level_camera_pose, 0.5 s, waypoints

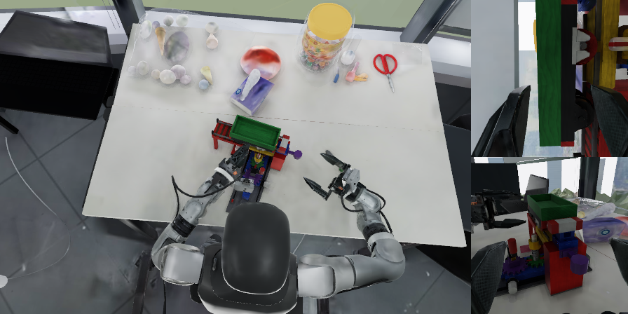R 241 835 321, -80 -8 59, 59 0 81, 85. L 46 851 378, 63 1 78, -3 100 1, 47. Camera 993, 2 92 39, 100 -2 0
R560709330420492559559500581085 L512713345563501578497600501047

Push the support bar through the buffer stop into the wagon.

R560709330420491559559500581081 L511713345563501578497600501048
